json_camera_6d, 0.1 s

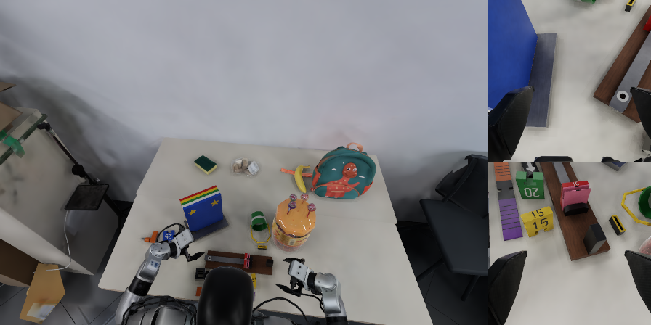R 137 393 888, -76 6 65, 39 -76 53, 81. L -179 311 963, 69 4 72, 47 73 -49, 81. Camera 1030, 3 -64 -77
{"right": {"position": [0.137, 0.393, 0.888], "rotation": [-0.522, -0.649, -0.554, 0.386, -0.758, 0.526], "gripper": 0.081}, "left": {"position": [-0.179, 0.311, 0.963], "rotation": [0.550, -0.677, -0.489, 0.471, 0.735, -0.488], "gripper": 0.081}}

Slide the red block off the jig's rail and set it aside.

{"right": {"position": [0.132, 0.392, 0.889], "rotation": [-0.605, -0.623, -0.496, 0.342, -0.765, 0.545], "gripper": 0.081}, "left": {"position": [-0.153, 0.315, 0.965], "rotation": [0.628, -0.636, -0.448, 0.391, 0.756, -0.525], "gripper": 0.081}}
